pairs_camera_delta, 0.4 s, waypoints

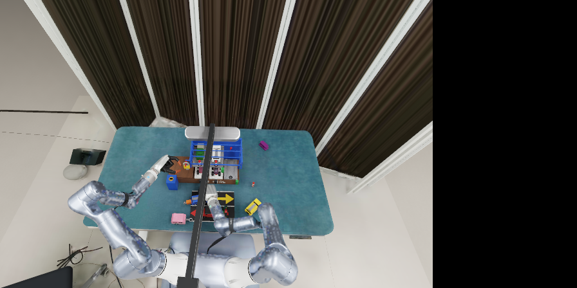R -92 309 1283, -70 51 51, -19 -81 55, 40, tips -23 94 112, -39 127 134, -34 77 77, -48 82 64, -65 80 58. L -187 123 1163, 92 25 31, 2 -81 59, 25, tips -5 100 115, 12 118 146, 13 82 72, 32 78 72, 49 80 66. Camera 1273, 0 -57 -82

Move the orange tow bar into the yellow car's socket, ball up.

R: grip=-13 | L: position x=-9 y=+99 z=+54 rotation rx=-1.2 ry=-18.4 rz=+6.0 grip=+11 thumb thumb_x=+0 thumb_y=-1 thumb_z=+1 index index_x=+0 index_y=+2 index_z=+0
